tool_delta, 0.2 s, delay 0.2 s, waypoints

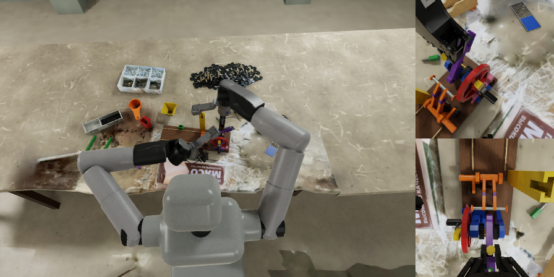R 56 1004 607, -2 100 0, 12 0 99, 11. L -20 1052 491, 38 85 36, 57 9 -82, 0. Camera 1145, -1 88 48, 100 1 0

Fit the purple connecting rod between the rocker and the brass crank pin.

R501500510500509500489 L500501500500500500500
